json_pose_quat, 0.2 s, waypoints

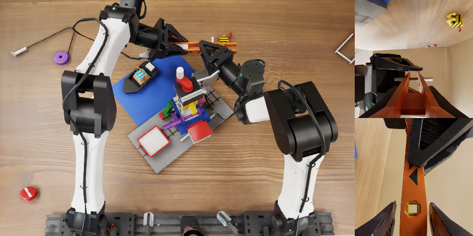R 488 -48 133, 76 65 -3, -3 8 100, 36. L 491 8 135, -5 -91 -42, 100 -7 3, 27. Camera 29 21 890, 31 1 -95, -1 -100 -1
{"right": {"position": [0.488, -0.048, 0.133], "rotation": [0.315, 0.276, 0.662, 0.621], "gripper": 0.036}, "left": {"position": [0.491, 0.008, 0.135], "rotation": [0.377, 0.621, 0.570, -0.384], "gripper": 0.027}}

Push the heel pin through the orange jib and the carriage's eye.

{"right": {"position": [0.488, -0.044, 0.133], "rotation": [0.316, 0.277, 0.662, 0.620], "gripper": 0.037}, "left": {"position": [0.491, 0.009, 0.136], "rotation": [0.376, 0.621, 0.570, -0.384], "gripper": 0.000}}
